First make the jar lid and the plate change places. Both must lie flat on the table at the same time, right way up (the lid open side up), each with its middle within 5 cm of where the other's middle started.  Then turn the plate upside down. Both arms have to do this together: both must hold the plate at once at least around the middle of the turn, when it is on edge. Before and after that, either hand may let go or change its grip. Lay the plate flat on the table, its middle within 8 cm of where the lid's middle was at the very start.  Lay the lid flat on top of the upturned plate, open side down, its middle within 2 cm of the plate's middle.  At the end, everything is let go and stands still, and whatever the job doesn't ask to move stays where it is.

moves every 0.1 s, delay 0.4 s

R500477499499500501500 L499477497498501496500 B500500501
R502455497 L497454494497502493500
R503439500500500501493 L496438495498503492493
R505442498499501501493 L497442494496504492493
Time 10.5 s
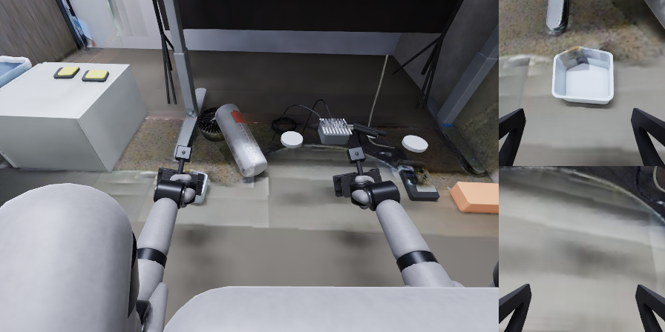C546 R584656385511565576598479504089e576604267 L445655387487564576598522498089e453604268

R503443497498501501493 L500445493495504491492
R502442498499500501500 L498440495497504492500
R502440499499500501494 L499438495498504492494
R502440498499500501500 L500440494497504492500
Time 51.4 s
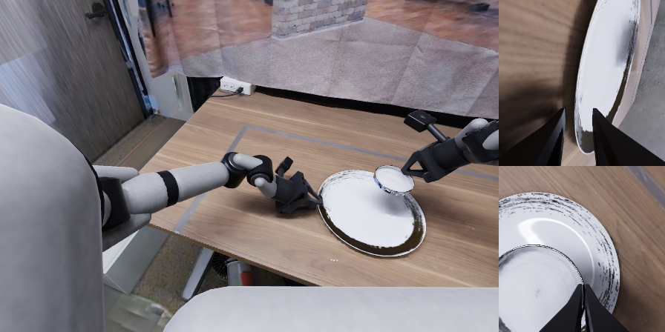C546 R593610350476588541587501549003e621527257 L545632341586551499551414500023e448569295

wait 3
L501501499
L501502498
L504503497
L507502497
L507501497
L506501497
L507501498
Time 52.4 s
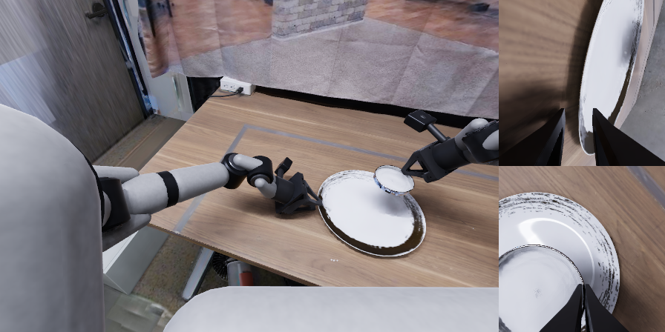C546 R593610350476588541587501549003e621527257 L545633341586551500551414500023e448569295

L507501498e506496504
L506501498e505496504
L506499499
L505498499
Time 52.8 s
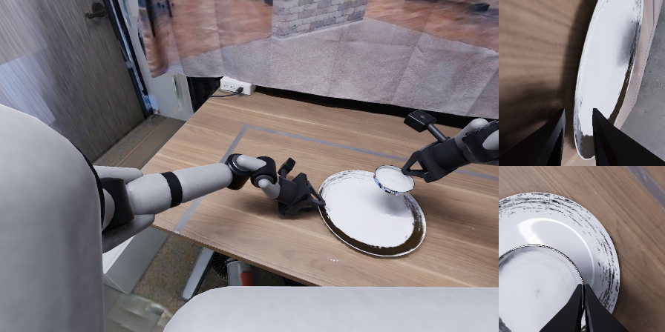C546 R593610350476588541587501549003e621527257 L548633341586552500552414500023e449569295

L504498499
L502498499
L502498499
L502498499
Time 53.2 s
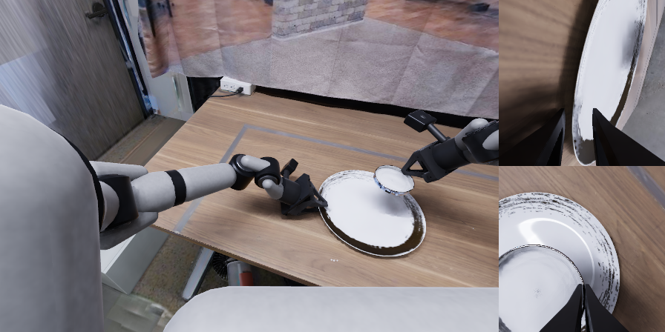C546 R593610350476588541587501549003e621527257 L549634341585553500553415500023e451568296

L502499499
L502499499
L502498499
L502499499
L502499499
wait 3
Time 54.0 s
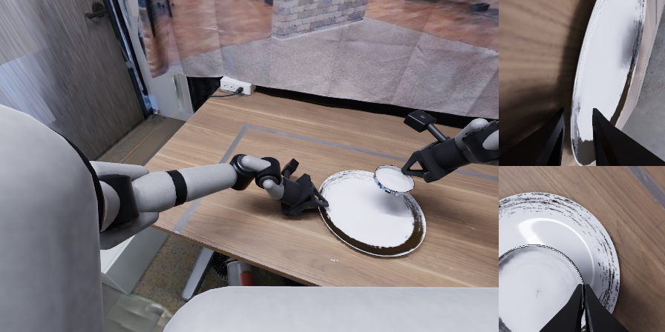C546 R593610350476588541587501549003e621527257 L550634341585552500552415500023e451568296

L500499500500501500492
L500499500500501500492
L500499500500501500487
L500498500500501500490
L500498500500500500492
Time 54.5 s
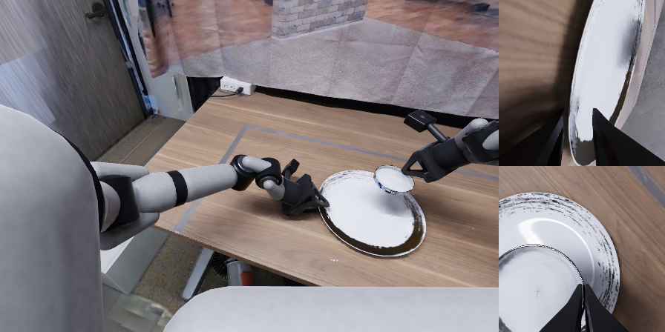C546 R593610350476588541587501549003e621527257 L550634341586552500552414500021e451569296

L500498500500500500495
L499499501500500500495
L499499501500500500495
L499493499500501496495
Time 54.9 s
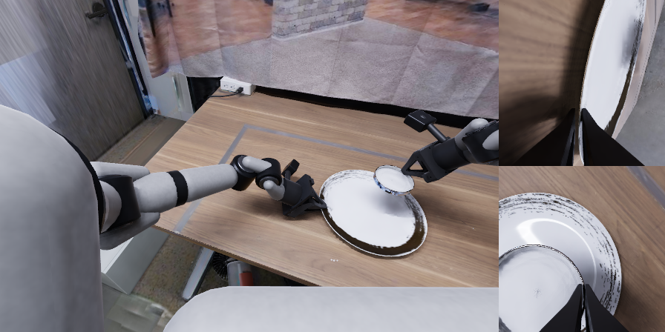C546 R593610350476588541587501549003e621527257 L550634341586552499552414500006e451569296

L499488499500501492495
L496484501501500492514
L495480501500499492496
L497485500500500495494
L498494501
